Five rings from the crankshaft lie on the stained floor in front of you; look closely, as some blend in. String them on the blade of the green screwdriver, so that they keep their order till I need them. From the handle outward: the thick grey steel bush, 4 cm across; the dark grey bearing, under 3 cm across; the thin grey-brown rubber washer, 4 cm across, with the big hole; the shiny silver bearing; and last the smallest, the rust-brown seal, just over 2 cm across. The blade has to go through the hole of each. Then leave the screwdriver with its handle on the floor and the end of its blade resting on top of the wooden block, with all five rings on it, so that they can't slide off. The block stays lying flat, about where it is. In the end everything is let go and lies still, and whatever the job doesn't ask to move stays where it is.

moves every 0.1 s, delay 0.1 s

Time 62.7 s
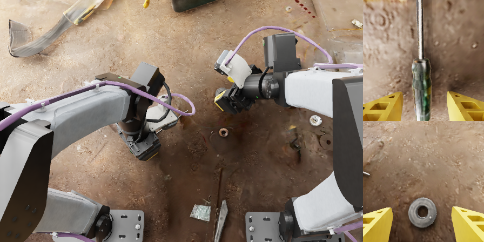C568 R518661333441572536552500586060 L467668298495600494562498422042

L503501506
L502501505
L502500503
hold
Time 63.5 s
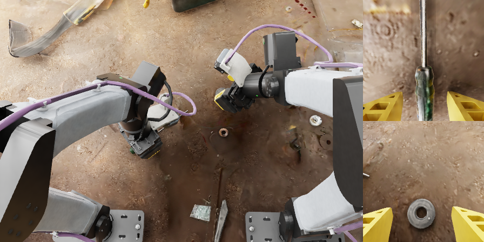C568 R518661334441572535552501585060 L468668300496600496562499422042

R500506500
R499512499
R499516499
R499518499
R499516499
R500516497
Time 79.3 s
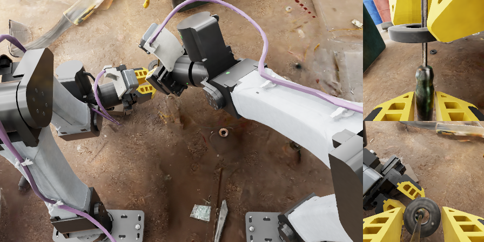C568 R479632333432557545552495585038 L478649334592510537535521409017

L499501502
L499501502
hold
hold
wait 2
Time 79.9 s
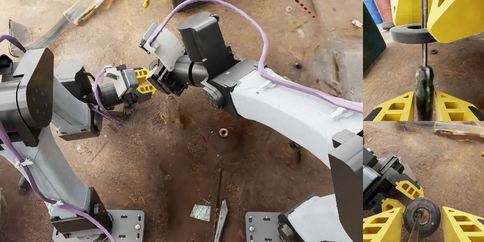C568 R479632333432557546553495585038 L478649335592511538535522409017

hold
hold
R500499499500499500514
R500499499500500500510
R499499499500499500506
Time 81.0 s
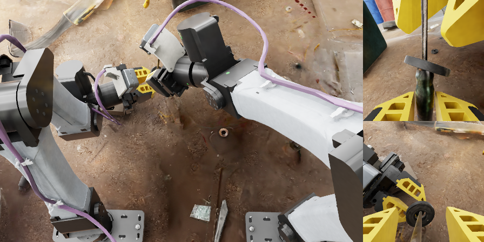C568 R480633333433558546553495585047 L478649335592511538536522409017

R545504482
R562502488501500500500
R566510508501499499500
R561522520499497497500
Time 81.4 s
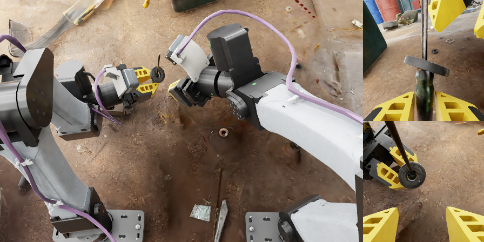C568 R495637329435561546556497583047 L478649335592511539536522409017

R554532526496494496500
R550539527494492495500
R544531529496492496500
R540521531500492498500
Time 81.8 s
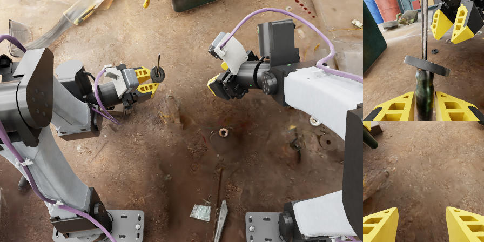C568 R516650338440568542558500582047 L478649335592511539536522409017

R534516527500492498500
R531516523499493499500
R525514517499493499500
R521512513498494500500
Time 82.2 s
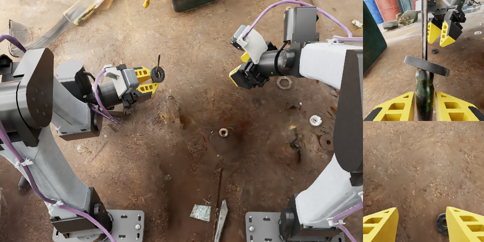C568 R528658347442571539556500583047 L478649335592511539536522409017

R515508508498495500500
R510505506499496501500
R505501502499497502500
R502499501499498502500
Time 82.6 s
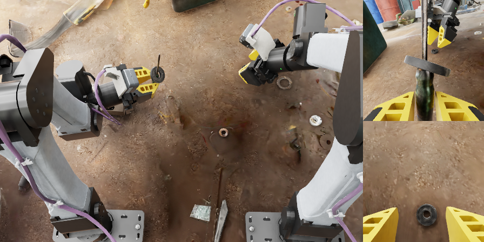C568 R534661350442573537553499585047 L478649335592511538536522409017

R500498501499498502500
R500497502499498502500
R500497502499498503500
R500498501499499503500
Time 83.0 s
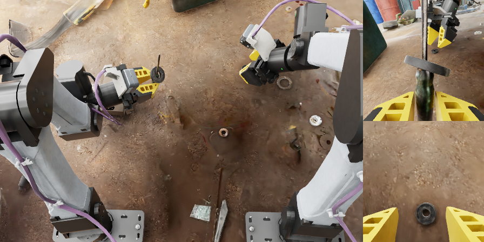C568 R534661351442573536552499585047 L478649335592511538536522409017

hold
hold
hold
hold
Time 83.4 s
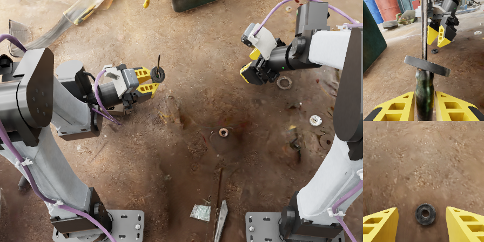C568 R534661351440572535552501585047 L478649335592511538536522409017

hold
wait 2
R501506502
R502512503
R503516503
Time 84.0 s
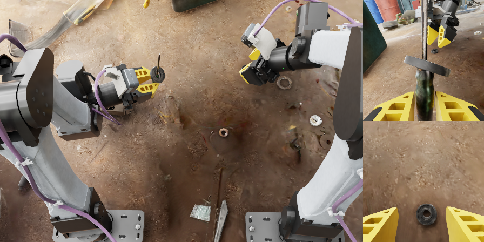C568 R534661350440572535552502586047 L478649335592511538536522409017

R503515505
R502510506503500499500
R500507505504500499500
R500504504504500499500
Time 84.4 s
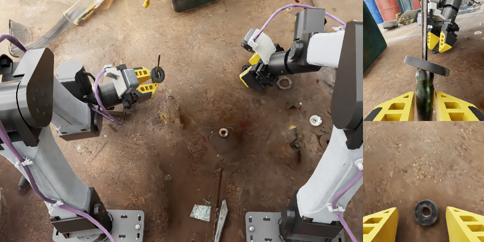C568 R535667350440573533552504585047 L478649335592511538536522409017

R500502503503500499500
R500503501
R500503500
R500503500
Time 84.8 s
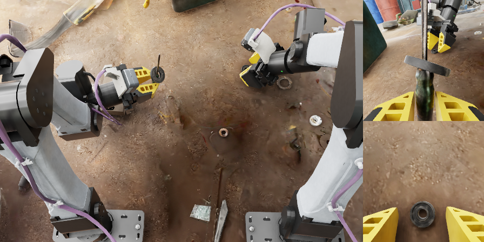C568 R535666351440572534552503585047 L478649335592511538536522409017

R500503500
R500503500
R499504499
R499504497
R499504496
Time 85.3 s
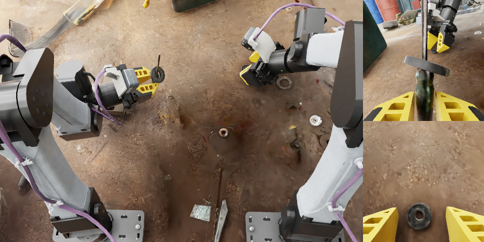C568 R535666352440572536552501585047 L478649335592511538536522409017

R499503496
R499502498
hold
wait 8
R501502499500500500474
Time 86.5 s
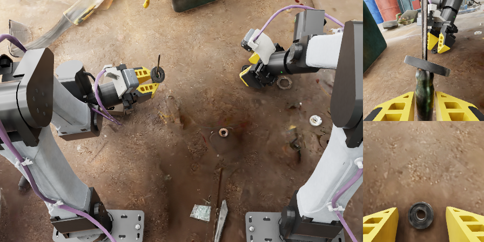C568 R535667352440572536552501585047 L478649335592511538536522409017

R501502499500500500474
R501502499499500500487
R500501499499500500495
R500501499499500500495
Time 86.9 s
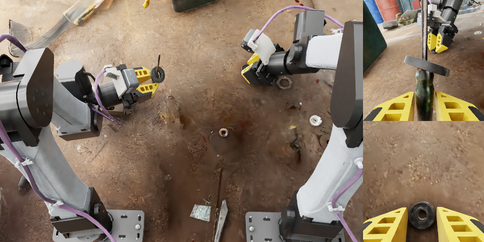C568 R535667352440572536552500585027 L478649335592511538536522409017

R500501499499500500495
R499487498499500500505
R498473497
R489450489502500501500
R481427481504500503500
R469410476510500505500
R461407470512500507500
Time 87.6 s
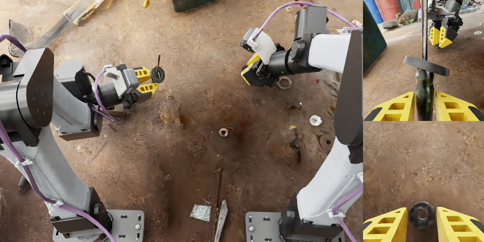C568 R532658347440572535552502585027 L478649335592511538536522409017

R459416464510501509500
R460423462507501509500
R461425463506502509500
R462424464507503509500
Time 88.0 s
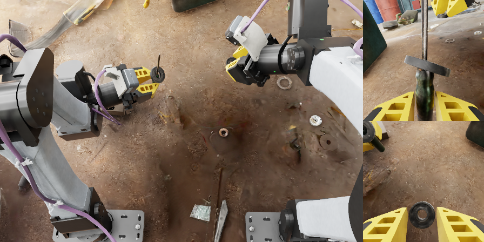C568 R519634336436565541550495586027 L478649335592511538536522409017

R463424462507503509500
R464425462507504509500
R464427469507505509500
R462425478508505509500
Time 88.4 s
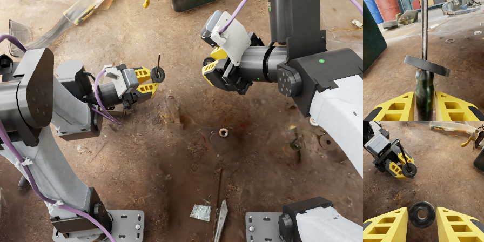C568 R506616323431559542548494587027 L478649335592511538536522409017

R460435500508506507500
R459448517508507506500
R467475525506507505500
R473496528506507505500
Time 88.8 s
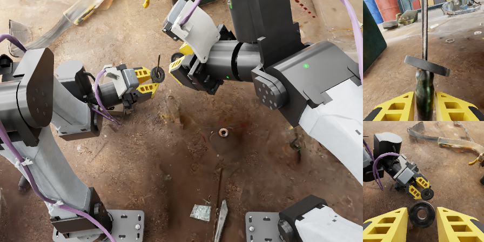C568 R492605320430557542548494588027 L478649335592511538536522409017

R481498524508506506500
R484495520511504508500
R487490517511503508500
R488486515511502508500
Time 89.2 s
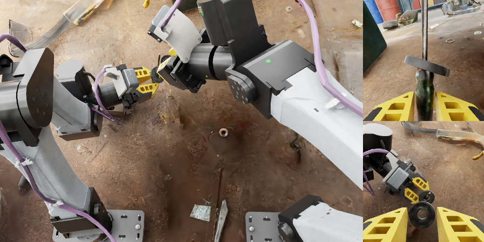C568 R487613324432560543551496586027 L478649335592511538536522409017

R489478513511502508500
R491475511510502508500
R492474509509501507500
R493475508509501507500
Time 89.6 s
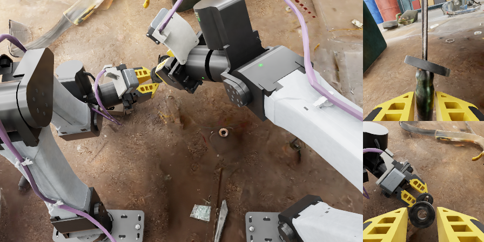C568 R486616326432558545552494585027 L478649335592511538536522409017

R494476507508501506500
R494475507508501506500
R494477506507501506500
R495479505507501505500
